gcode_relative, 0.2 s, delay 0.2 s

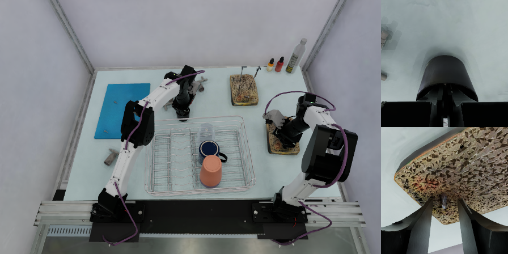R 281 -377 42, 14 23 -96, 84 -54 -1, 34. L 449 66 22, 20 -11 -97, -47 -88 0, 0. Camera -177 1 952, 51 3 -86, 1 -100 -3

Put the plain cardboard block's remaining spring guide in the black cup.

T1 G91 G1 X0.7 Y0.0 Z0.0 A0.1 B-0.4 C0.0 S0.0
T2 G91 G1 X0.0 Y0.6 Z0.3
